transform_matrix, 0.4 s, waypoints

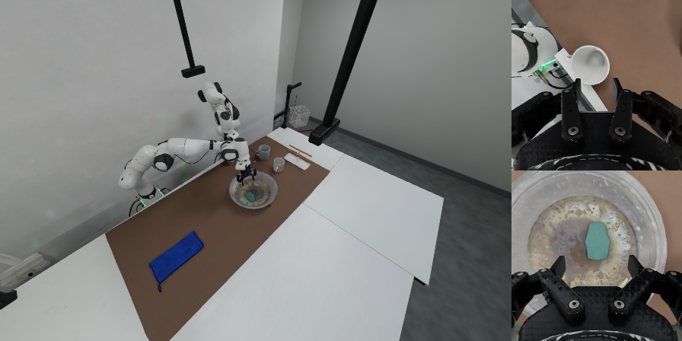R 579 129 152, 26 -7 -96, -27 -96 -1, 87. L 223 256 204, -16 11 -98, 82 -54 -19, 46. Camera 1180 -403 1127, -48 49 -72, 71 70 0
right matrix: 0.928 -0.271 0.256 0.579 -0.263 -0.963 -0.065 0.129 0.264 -0.007 -0.965 0.152; gripper: 0.087
left matrix: 0.552 0.819 -0.157 0.223 0.834 -0.542 0.105 0.256 0.001 -0.189 -0.982 0.204; gripper: 0.046

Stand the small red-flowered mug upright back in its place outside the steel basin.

right matrix: 0.928 -0.272 0.255 0.578 -0.264 -0.962 -0.066 0.128 0.264 -0.006 -0.965 0.151; gripper: 0.088
left matrix: 0.553 0.818 -0.159 0.223 0.833 -0.543 0.105 0.255 -0.001 -0.191 -0.982 0.203
